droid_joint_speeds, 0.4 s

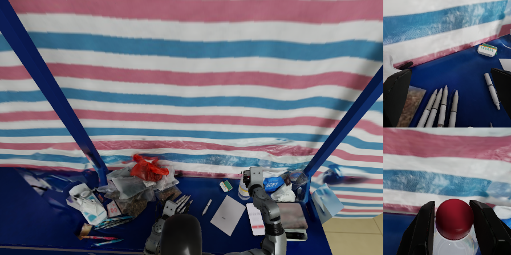R joints -37 -63 -24 -11 78 67 -16, 369 -280 258, 92 1 -40, 0 -100 -2, 32. L joints -11 14 -12 -41 -9 44 -12, 302 35 144, 83 -53 -19, -54 -84 -2, 82. Camera -93 -28 1095, 67 0 -74, -3 -100 -2

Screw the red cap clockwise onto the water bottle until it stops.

[-0.26, 0.19, 0.46, 0.44, -0.46, -0.38, 0.12, 1.00, 0.00, -0.01, 0.02, 0.01, 0.00, 0.00, -0.02, 0.00]
